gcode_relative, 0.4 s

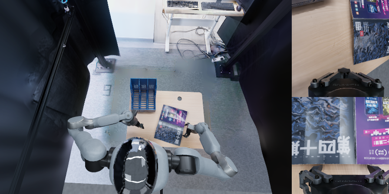R 250 -398 5, 7 27 -96, 97 -25 0, 102. L 234 1 129, -15 -45 -88, -30 -83 47, 0. Camera 44 -26 1456, 35 2 -94, 5 -100 0

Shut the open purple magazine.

T1 G91 G1 X-4.9 Y11.5 Z-0.4 A0.2 B-0.1 C-2.0 S101.8
T2 G91 G1 X-5.6 Y-12.7 Z-3.7 A-0.2 B1.2 C-0.6 S0.0
